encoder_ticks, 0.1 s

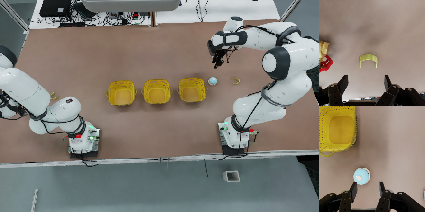R joints -7 -1 17 -139 9 130 -89, 430 -425 152, -17 8 -98, 98 6 -17, 49. L joints 34 17 36 -141 -59 115 -21, 251 829 73, 53 -47 -71, 66 75 0, 75. Camera -303 -4 1197, 37 -1 -93, -3 -100 -1
1963,2042,2245,466,2149,3528,1040,49,2436,2241,2452,439,1381,3357,1806,75

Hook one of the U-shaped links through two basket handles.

1913,1983,2173,367,2222,3594,856,64,2438,2243,2452,440,1380,3356,1806,75
